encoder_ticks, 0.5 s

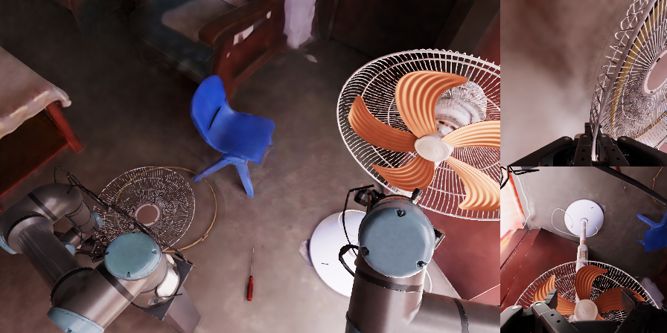R joints 104 -142 120 -104 -106 21, 238 -186 1074, 61 -14 -78, 22 97 0, 88. L joints 165 17 59 -135 -120 187, 117 751 59, 36 -57 -74, 87 -8 48, 7. Camera -142 -61 1676, 49 23 -84, 42 -91 0
3226,433,3416,866,839,2291,88,3923,2245,2720,515,685,4178,7

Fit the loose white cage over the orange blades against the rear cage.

3226,433,3416,866,839,2291,88,3941,2109,2903,505,697,4225,0
